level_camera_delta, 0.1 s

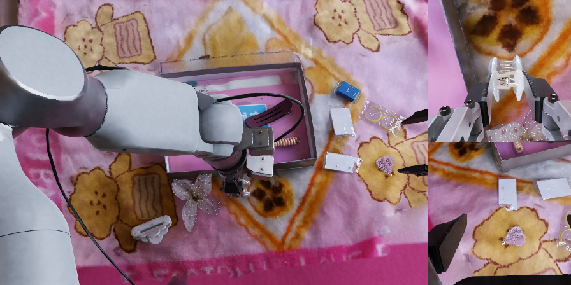R 351 932 371, -61 79 12, 19 0 98, 99. L 50 1035 325, 15 99 -1, -4 -1 -100, 29. Camera 1064, 0 93 38, 100 0 0

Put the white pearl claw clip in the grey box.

R500500500500500500501 L501467502500499500471
